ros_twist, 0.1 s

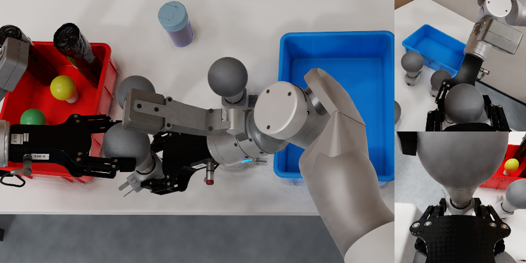R 522 20 136, -2 82 -57, 100 2 0, 45. L 523 29 226, 11 -87 -47, -87 -31 37, 60. Camera 290 -214 870, 35 21 -91, 4 -98 -21

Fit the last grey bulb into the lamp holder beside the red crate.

right_twist: {linear: {x: 0.000, y: 0.000, z: 0.000}, angular: {x: 0.00, y: 0.00, z: 0.00}}
right_gripper: {position: 0.000}
left_twist: {linear: {x: -0.002, y: -0.001, z: -0.023}, angular: {x: 0.00, y: 0.00, z: 0.00}}
left_gripper: {position: 0.019}
